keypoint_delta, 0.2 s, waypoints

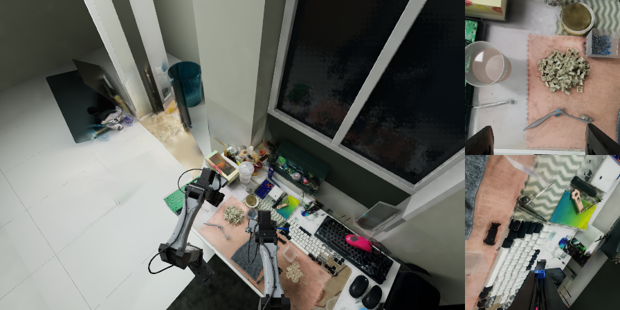R 189 1122 373, 32 84 44, 17 -51 84, 5. L -79 1022 496, 27 90 34, 79 -1 -61, 64. Camera 1301, 0 81 59, 100 0 0

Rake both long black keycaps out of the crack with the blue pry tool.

R530456493499490524506490510 L500500499496501504503500499
